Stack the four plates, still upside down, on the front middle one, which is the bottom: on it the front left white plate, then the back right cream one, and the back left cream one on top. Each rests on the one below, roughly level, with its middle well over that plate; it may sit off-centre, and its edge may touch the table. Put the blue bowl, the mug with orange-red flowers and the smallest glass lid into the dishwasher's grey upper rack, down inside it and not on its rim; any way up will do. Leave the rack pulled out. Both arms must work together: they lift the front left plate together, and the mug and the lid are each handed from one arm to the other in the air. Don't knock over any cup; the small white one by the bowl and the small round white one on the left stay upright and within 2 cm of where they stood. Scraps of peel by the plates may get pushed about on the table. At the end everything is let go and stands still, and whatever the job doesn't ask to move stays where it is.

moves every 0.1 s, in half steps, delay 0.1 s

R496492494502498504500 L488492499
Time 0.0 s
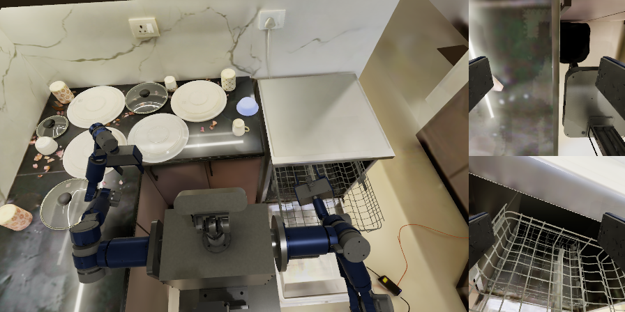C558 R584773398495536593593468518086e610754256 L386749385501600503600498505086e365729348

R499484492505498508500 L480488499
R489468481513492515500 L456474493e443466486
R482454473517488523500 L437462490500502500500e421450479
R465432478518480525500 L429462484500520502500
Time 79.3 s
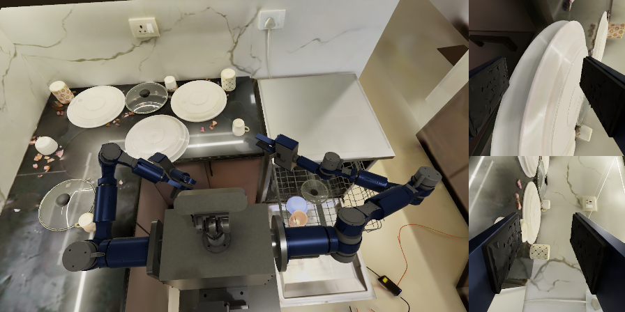C558 R525725411422513561490401509040e650696336 L407753398434552554459415533059e395681364

L497500518
L502500500
L505498484
L503496480
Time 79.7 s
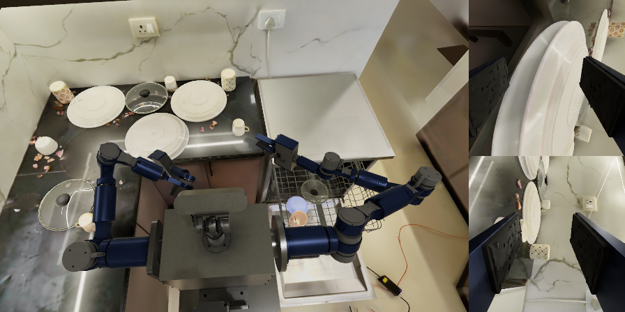C558 R525725411422513561490401509040e650696336 L406753400434552554459415532059e395681364

L503496480
L503498488
hold
hold
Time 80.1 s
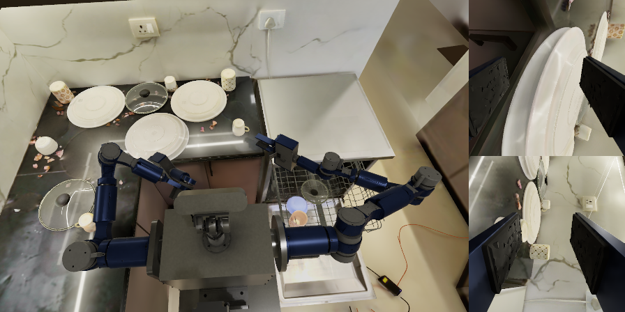C558 R525725411422513561490401509040e650696336 L407752397434552554459415532059e395680364

hold
L500492504504502502500
L499486510508504502500
L499470518520508501500
L500452526532512502500
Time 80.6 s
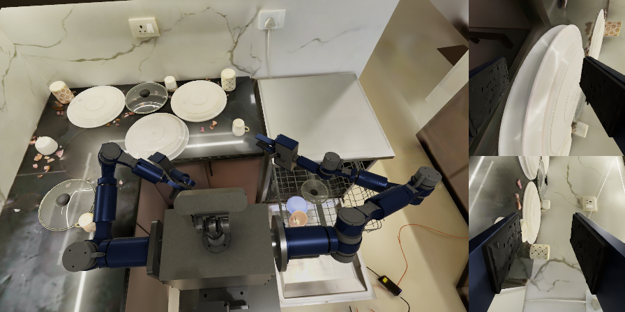C558 R525725411422513561490401509040e650696336 L407750398435549558460413529059e396680364

L500438536542516505500
L497430540548518503500
L499430540548522499500
L501432540546526495500
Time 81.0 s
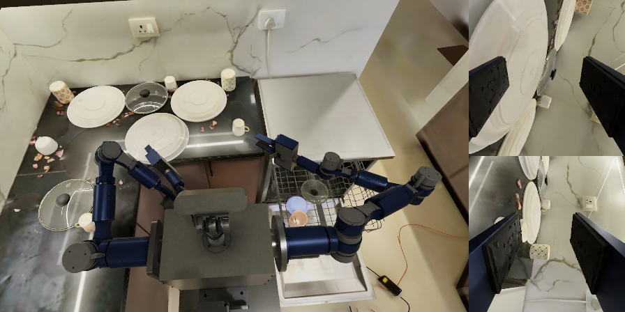C558 R525725411422513561490401509040e650696336 L407736406443525578464407504059e396677364

L504440538543528491500
L506444536541530487500
L506452532535530482500
L508462529529532482500
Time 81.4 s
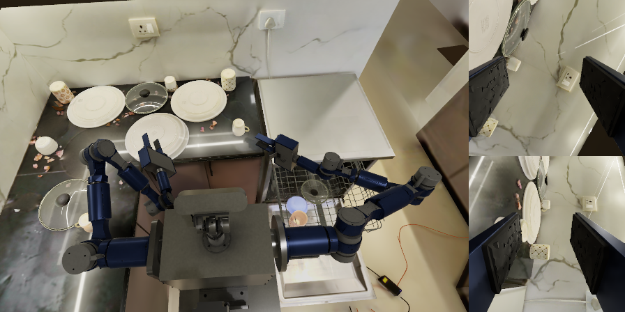C558 R525725411422513561490401509040e650696336 L408723415463501593454413482059e390674363

L510470527525534480500e446498493
L510476525521534477500e438500490
L511482523516534475500
L513484523514536475500
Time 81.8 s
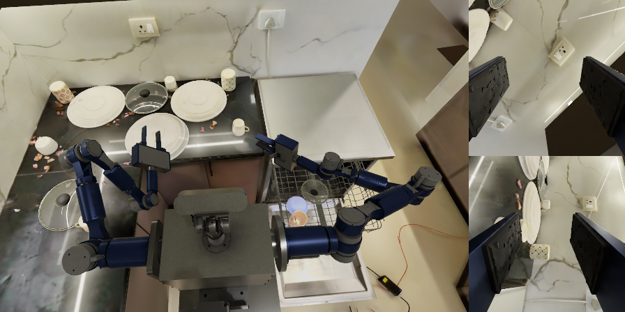C558 R525725411422513561490401509040e650696336 L410717420487488598435426482059e379672361

L515490521510540471500
L517496521504542470500
L519502519498542470500
L521504519494542470500e432492464
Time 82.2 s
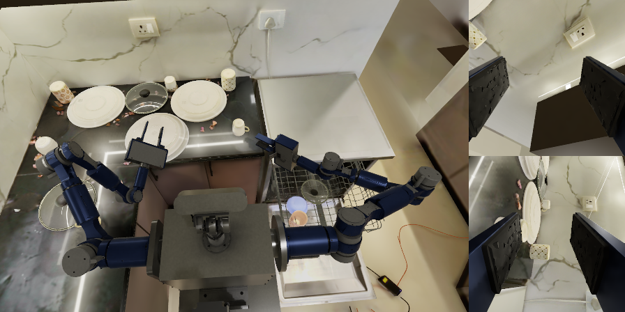C558 R525725411422513561490401509040e650696336 L414716425514483597417444502059e366669356

L521508519490542469500e438492464
L519510517484540469500
L521512517480538471500
L523512515478536471500
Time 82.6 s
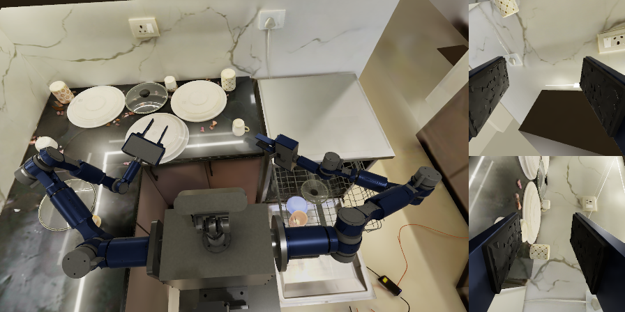C558 R525725411422513561490401509040e650696336 L419718429541485590412468535059e355667350

L523514515474534472500
L523514517470532472500
L523510517466526474500
L523510517463524476500
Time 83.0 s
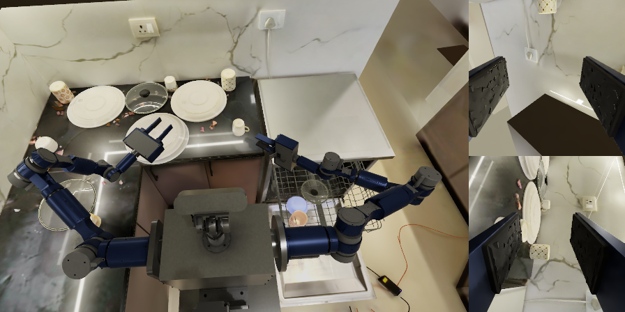C558 R525725411422513561490401509040e650696336 L424722433560493580420500560059e353665347

L525508518459520475500e508486499
L525510518457516475500e512486503
L525508520457512475500
L527508520455510479500
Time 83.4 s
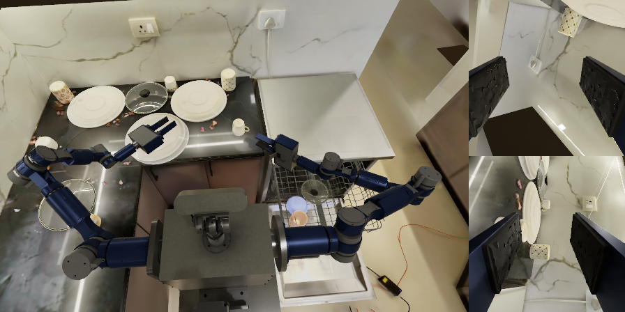C558 R525725411422513561490401509040e650696336 L429724437570504571433537564059e356661347

L529508522453506481500
L533508522453502481500
L537512522451498481500
L539514524451494483500
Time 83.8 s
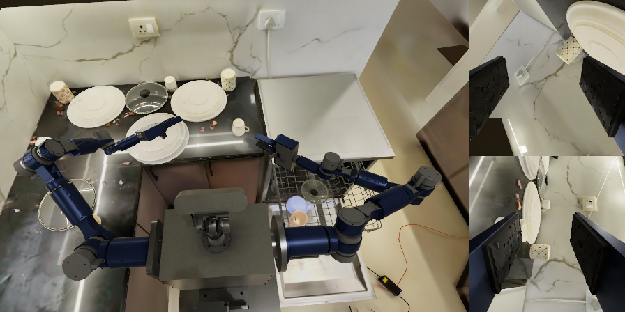C558 R525725411422513561490401509040e650696336 L435726442574517565444569546059e365656350

L544518527453490485500
L550522527453488485500
L560528532455482483500
L566534534459478483500
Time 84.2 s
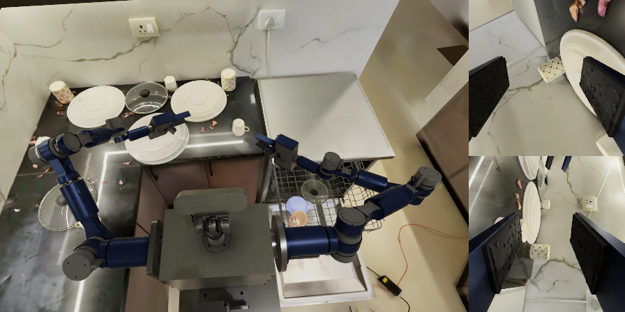C558 R525725411422513561490401509040e650696336 L446729448572531562452587511059e378653354

L572542535465474480500
L576546537469470476500
L566542532475472476500
L557538524483476479500
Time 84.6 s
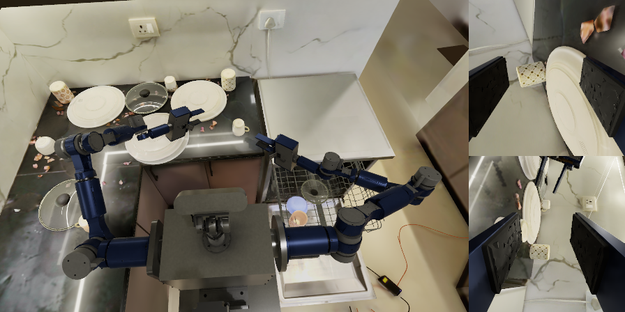C558 R525725411422513561490401509040e650696336 L461737456564536568469593480059e391657358

L537526516491484485500
L521518509495492492500
L510508505
hold
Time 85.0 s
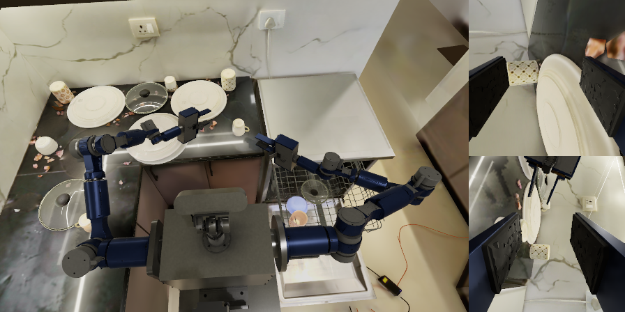C558 R525725411422513561490401509040e650696336 L468742460560535572480594471059e396663361

hold
hold
L503506510500500502527
L505510520500500502527
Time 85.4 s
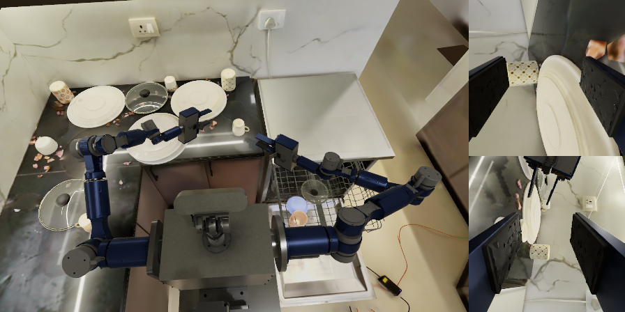C558 R525725411422513561490401509040e650696336 L468742461560535572481594471069e396664361

L506514524500500500507
L508520529
L507518516
L502512506
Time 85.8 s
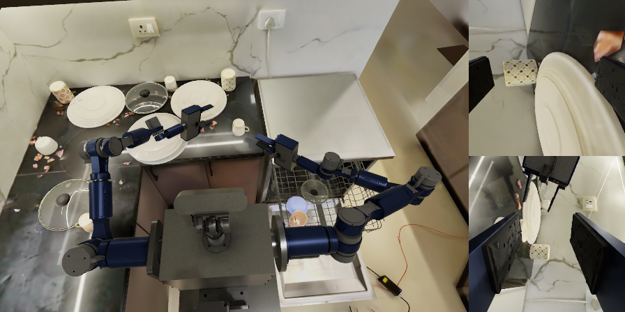C558 R525725411422513561490401509040e650696336 L470745466560535572481594471085e399669363

L500506502
hold
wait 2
L498506502
L498510504
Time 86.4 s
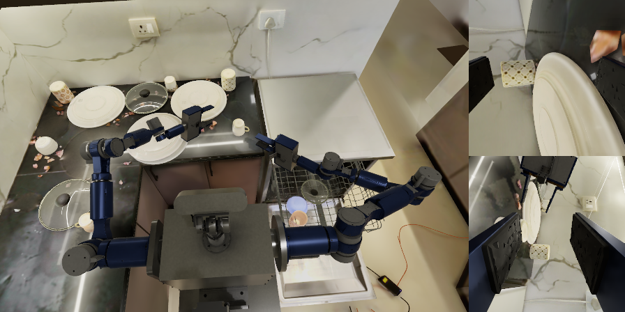C558 R525725411422513561490401509040e650696336 L470747466560535572481594471085e399670363

L498508506
L500504506
L499502510
L499502512
